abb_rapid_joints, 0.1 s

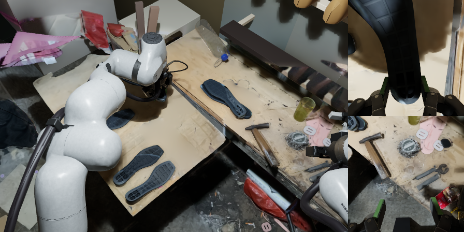R joints 22 -42 -35 -155 -28 136 10, 420 -391 296, 34 0 -94, 0 -100 0, 74. L joints 7 47 -23 -79 18 122 -61, 723 183 98, 0 -2 -100, 70 -72 1, 50. Camera -4 43 1206, 49 5 -87, 10 -99 0
T_ROB_R: MoveAbsJ [21.9,-42.3,-34.8,-154.9,-28.2,135.8,10.0], vmax, fine, tool0;
T_ROB_R: g_MoveTo 74.0;
T_ROB_L: MoveAbsJ [7.3,46.6,-22.5,-78.9,18.0,121.7,-60.5], vmax, fine, tool0;
T_ROB_L: g_MoveTo 49.7;

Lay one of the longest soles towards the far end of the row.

T_ROB_R: g_MoveTo 73.7;
T_ROB_L: MoveAbsJ [9.7,44.7,-23.2,-81.6,18.1,122.3,-54.8], vmax, fine, tool0;
T_ROB_L: g_MoveTo 10.6;
